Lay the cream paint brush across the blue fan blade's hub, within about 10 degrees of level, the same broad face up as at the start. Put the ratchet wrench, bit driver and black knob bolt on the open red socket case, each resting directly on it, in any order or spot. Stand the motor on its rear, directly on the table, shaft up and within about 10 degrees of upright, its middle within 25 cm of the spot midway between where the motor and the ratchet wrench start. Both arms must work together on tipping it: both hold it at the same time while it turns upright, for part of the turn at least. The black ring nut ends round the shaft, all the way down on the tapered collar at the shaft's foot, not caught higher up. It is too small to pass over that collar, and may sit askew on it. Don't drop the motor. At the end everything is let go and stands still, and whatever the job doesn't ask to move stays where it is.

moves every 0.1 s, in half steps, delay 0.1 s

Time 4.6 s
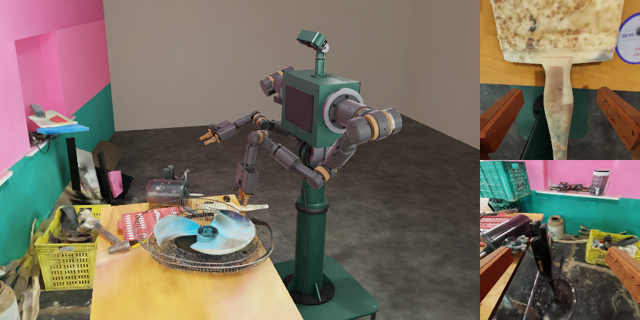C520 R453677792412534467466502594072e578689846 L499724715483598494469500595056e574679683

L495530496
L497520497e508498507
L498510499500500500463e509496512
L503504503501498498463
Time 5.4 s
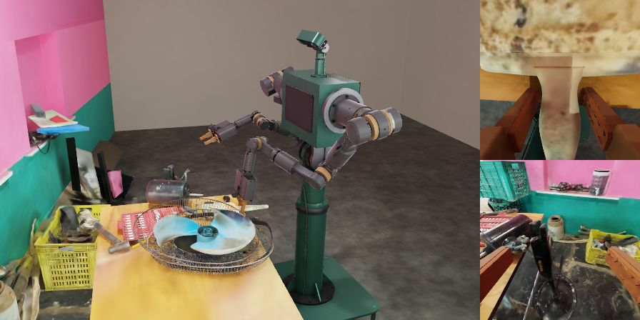C520 R453677792412534467466502594072e578689846 L498729715484598494469501595034e575680683

L500500500500500500487
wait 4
Re500500500 Le495504492
L500488500
L498474499
Re500500500 L500482500e494498498
Re500500500 L499496502e490504488
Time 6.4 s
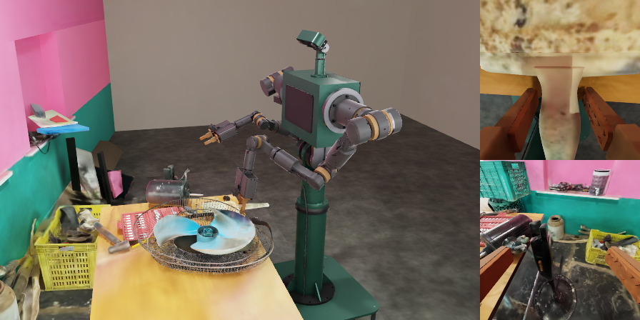C520 R453677792412534467466502594072e578689846 L498726715484598494469501595034e574679683

L502462501
Re500500500 L501462498e486494497
L499450504
Re500500500 L499462502e485492499
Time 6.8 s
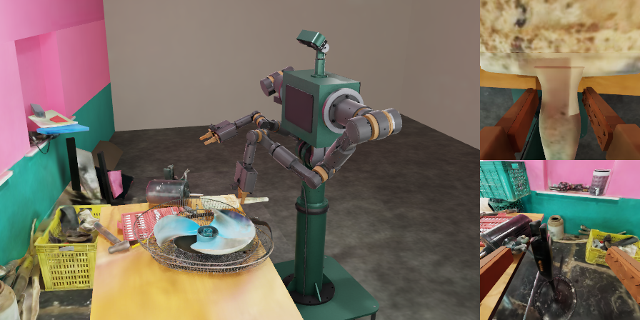C520 R453677792412534467466502594072e578689846 L499719714485599493469502595034e571678682

Re500500500 L499488504e485502488
L501452498
Re500500500 L501454496e481488499
Re500500500 L497482503e483498488
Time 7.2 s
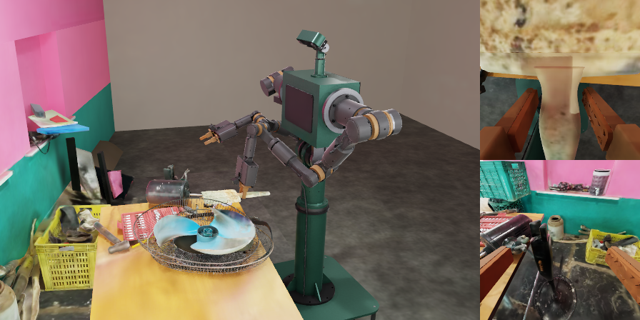C520 R453677792412534467466502594072e578689846 L498710715483598494469500595034e568677682

Re500500500 Le483504481
L501454498
Re500500500 L499452497e480484501
L493442478
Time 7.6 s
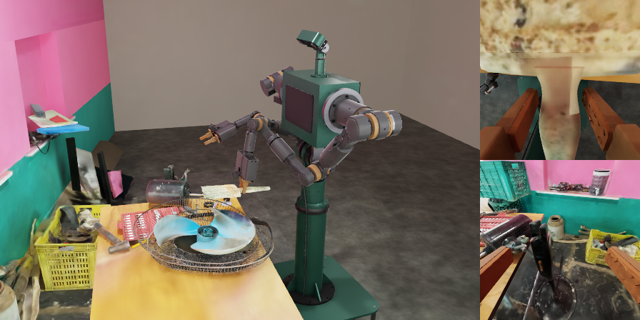C520 R453677792412534467466502594072e578689846 L498704715483598494469500595034e564675680

Re500500500 L496458475e478492490
L490446469
L486446427
L478464396502502501490
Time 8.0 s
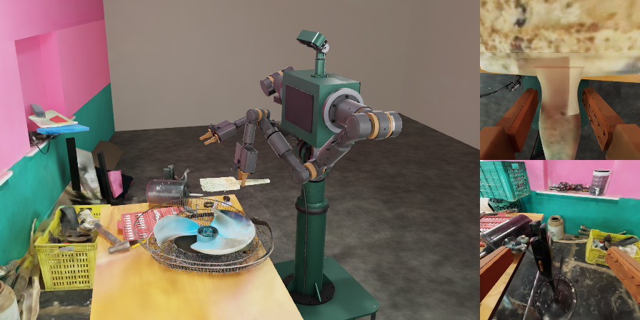C520 R453677792412534467466502594072e578689846 L497693704484598494470501595034e559674677

L476482385
L475494382
L475500380
L475498380499502502490
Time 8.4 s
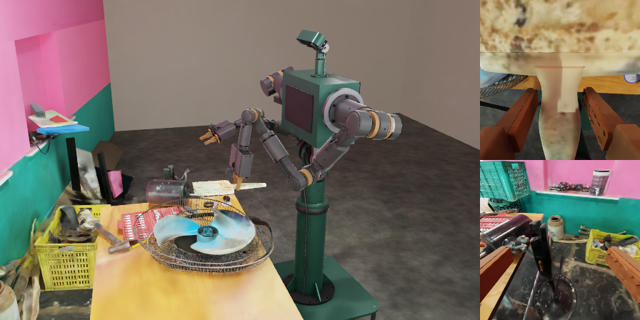C520 R453677792412534467466502594072e578689846 L492692679484599495470500596034e554677665

L475498380
L476498379
L476498379500500500490
L476498379
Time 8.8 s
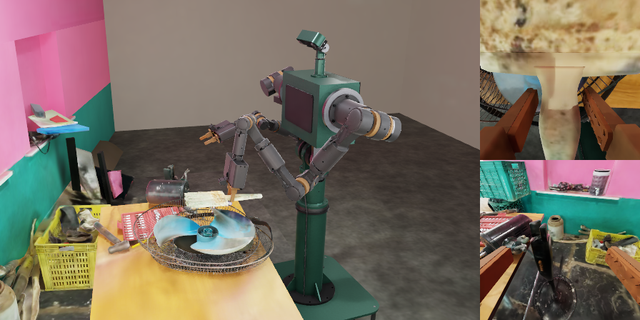C520 R453677792412534467466502594072e578689846 L487692653484599495472500596034e550679650

L477504387
L479512394498502499490
L486532433
L493552466
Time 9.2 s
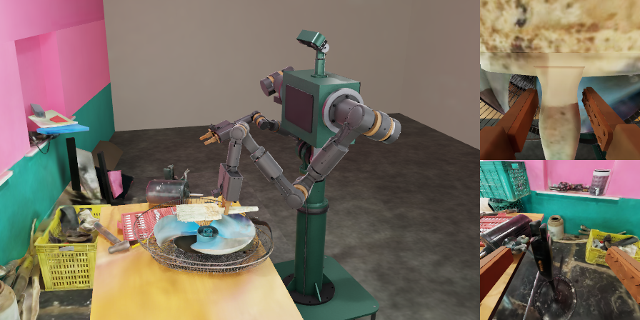C520 R453677792412534467466502594072e578689846 L482695631483598495472501596034e549680638

L500556487
L503550497
L502534501
L502520501
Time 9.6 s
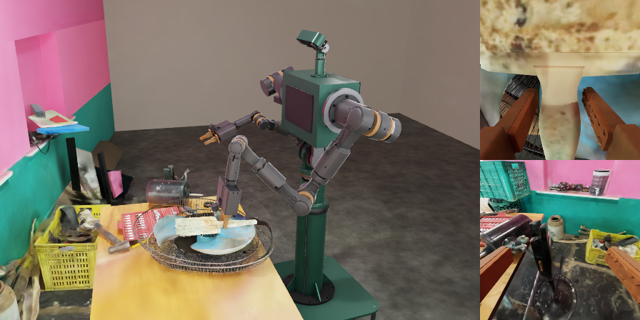C520 R453677792412534467466502594072e578689846 L483706631484599495473500596034e553684635

L500508500
hold
hold
hold
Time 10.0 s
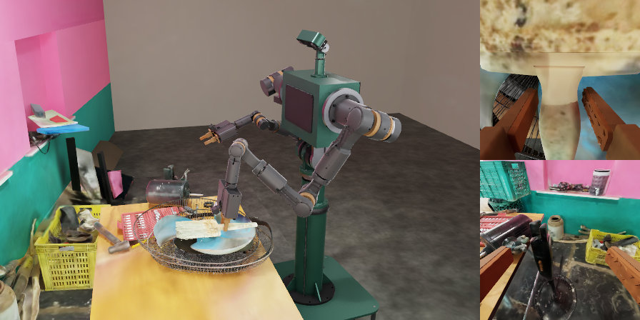C520 R453677792412534467466502594072e578689846 L483707631484599495473500596034e554685635

L500498500500500500519
L500498500500500500519
L500500500500500500512
hold
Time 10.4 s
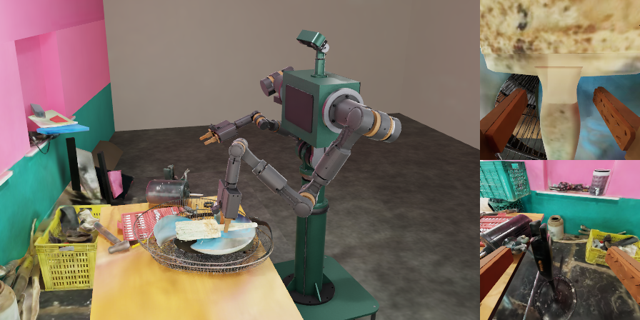C520 R453677792412534467466502594072e578689846 L483707630484599495473501596052e554685634

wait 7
R499500497e497500501
R498502489494498498500e491504501
R497506478486498493500e484506503
R496508469481496489500e475510506
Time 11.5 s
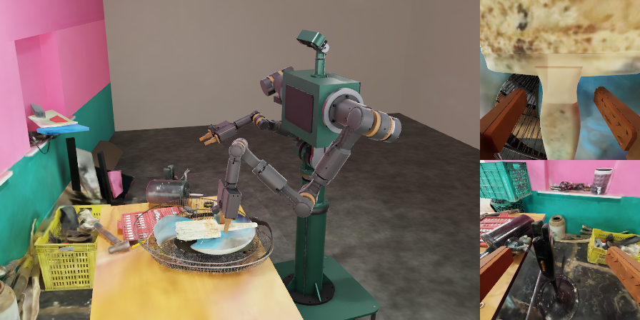C520 R453678790413535465465508594072e576689846 L483707630484599495473501596052e554685634

R494510457477494487500e465510509
R494512451473494486500e458512510
R495512445469494480500e454512511
R496514441467494475500e443514511
